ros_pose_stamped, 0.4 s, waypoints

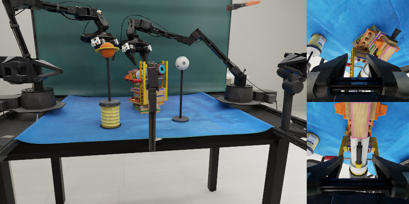R 83 17 227, -30 -15 -94, 55 -83 -4, 55. L 92 163 252, -15 -24 -96, 82 -57 1, 33. Camera -979 107 274, 96 -14 -22, -15 -99 0
right_pose: {position: {x: 0.0828, y: 0.0169, z: 0.2265}, orientation: {x: 0.942, y: 0.288, z: -0.166, w: 0.028}}
right_gripper: {position: 0.0554}
left_pose: {position: {x: 0.0918, y: 0.1627, z: 0.2523}, orientation: {x: 0.876, y: 0.460, z: -0.124, w: 0.071}}
left_gripper: {position: 0.0332}

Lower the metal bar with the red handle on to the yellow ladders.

right_pose: {position: {x: 0.0899, y: 0.0183, z: 0.2197}, orientation: {x: 0.944, y: 0.279, z: -0.173, w: 0.032}}
right_gripper: {position: 0.0564}
left_pose: {position: {x: 0.0919, y: 0.1630, z: 0.2529}, orientation: {x: 0.875, y: 0.464, z: -0.121, w: 0.073}}
left_gripper: {position: 0.0338}
